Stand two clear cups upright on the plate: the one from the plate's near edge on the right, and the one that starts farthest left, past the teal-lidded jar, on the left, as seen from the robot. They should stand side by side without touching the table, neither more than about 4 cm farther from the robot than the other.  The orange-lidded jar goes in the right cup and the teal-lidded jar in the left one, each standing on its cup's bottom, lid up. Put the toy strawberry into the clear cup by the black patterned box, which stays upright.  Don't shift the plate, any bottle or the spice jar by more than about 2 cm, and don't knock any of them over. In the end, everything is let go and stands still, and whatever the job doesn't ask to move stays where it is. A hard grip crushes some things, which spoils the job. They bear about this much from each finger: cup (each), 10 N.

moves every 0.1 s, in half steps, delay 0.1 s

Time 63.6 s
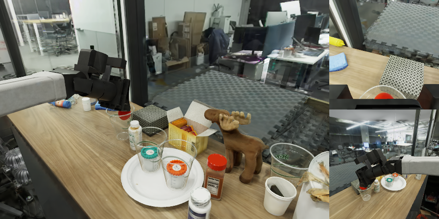C526 R466582412538548579590500457037

R492518502
R494514502
R494514502
R494514502
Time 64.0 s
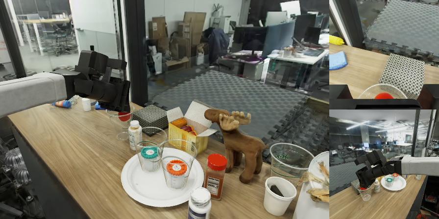C526 R466583412538549579590500457037

R494506504
R494498504
R496498504
R496496504
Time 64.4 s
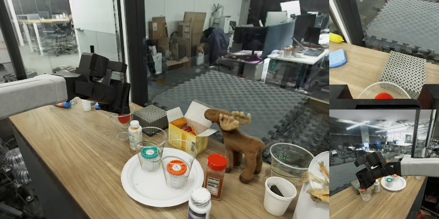C526 R465585412537550578590500457037

R498496502
R498496502
R500496502
hold
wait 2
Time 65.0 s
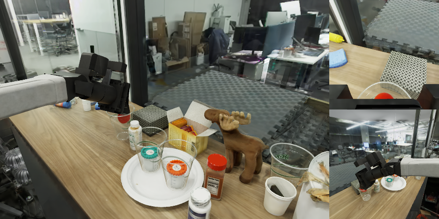C526 R465585412537550578590500457037

hold
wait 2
R500498500502500500514
R500496500502500500507
hold
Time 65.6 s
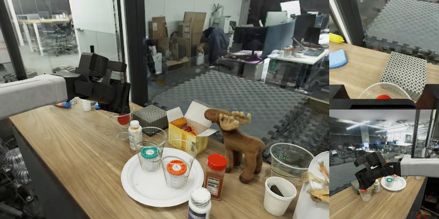C526 R465584413538548579590500457048

R498504496498500502495
R498504496
R498504496
hold
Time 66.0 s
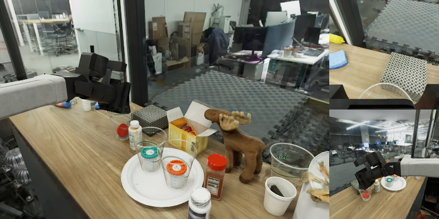C526 R465585413537549579590500457043

hold
R496450490504502498493
R492406482508502496493
R487384470510502494500
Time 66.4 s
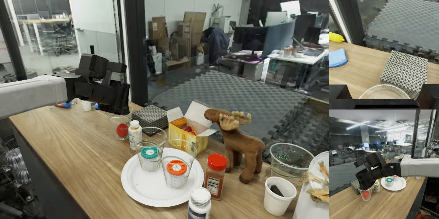C526 R464585410536552577590500457034

R485360464514500492500
R479350444516502492505
R471358429516502492505
R478380400506506498514
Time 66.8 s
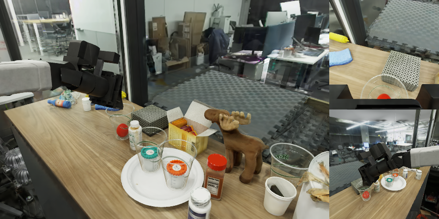C526 R459570400537550578590500457043

R492400380496510502511
R506420366486514506516
R525432356482520508510
R535432361486522506515
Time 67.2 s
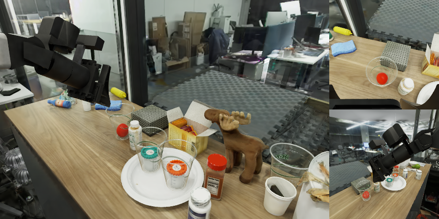C526 R456564381536561570589500454063

R534428373488520504508
R526434403494516502509
R523442430498512498500
R521484466496508500500
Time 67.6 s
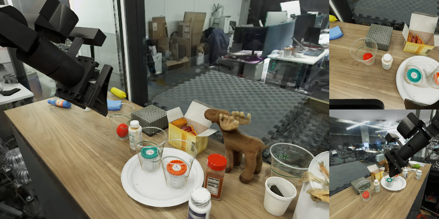C526 R459558364538570561585501447073

R520522488492506502500
R518522500494504500500
R518518502
R518512500
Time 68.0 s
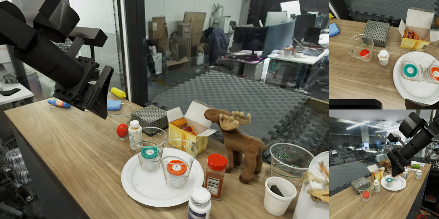C526 R459561362537572559584501446073

R518504500
R518504500
R518502500
R516502500
R514496500
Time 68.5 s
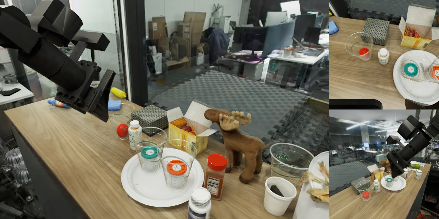C526 R459562362537573557584500446073

R510490502
R506486502
R504488504
R502494502
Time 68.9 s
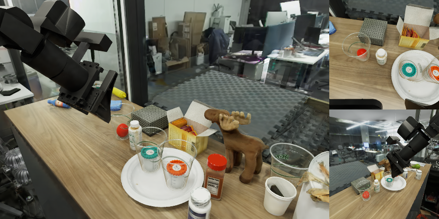C526 R461561362538572558583500445073

hold
hold
hold
hold
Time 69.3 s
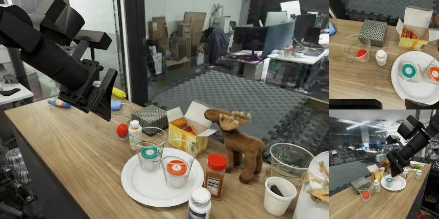C526 R461561362538572558583500445073

hold
hold
hold
hold
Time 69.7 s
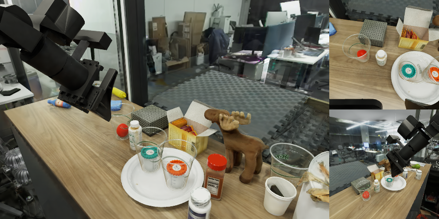C526 R461561362538572558584500445073

hold
hold
hold
hold
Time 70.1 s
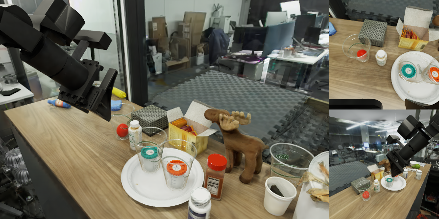C526 R461561362538572558584500445073

hold
hold
hold
hold
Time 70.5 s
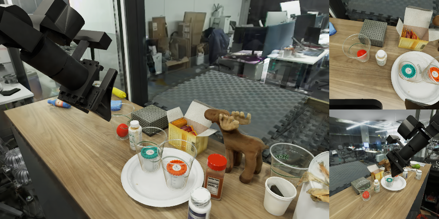C526 R461561362538572558584500445073

done
